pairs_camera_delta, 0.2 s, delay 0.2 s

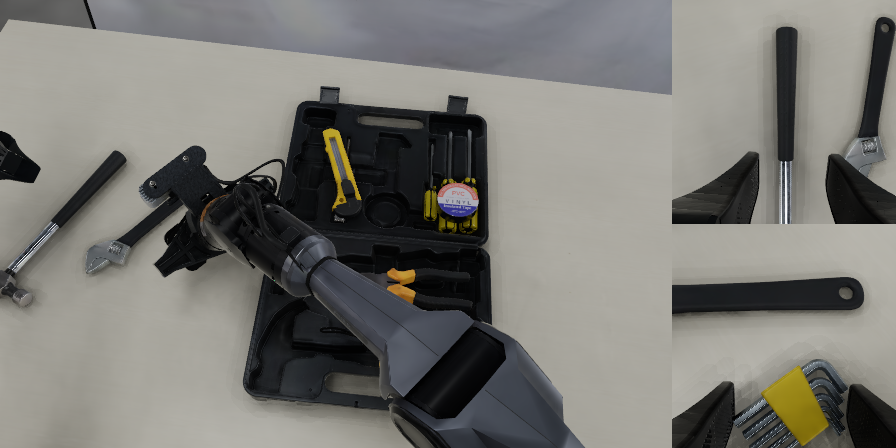R -166 4 808, -37 3 93, 73 -61 31, 59. L -374 -70 746, 33 29 90, 84 33 -42, 37. Camera 715, 0 -53 -85

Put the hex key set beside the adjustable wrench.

R: position x=+4 y=+5 z=+15 rotation rx=+0.5 ry=+0.7 rz=+0.0 grip=-6 | L: position x=+0 y=+0 z=+0 rotation rx=+0.0 ry=+0.1 rz=+0.0 grip=+1
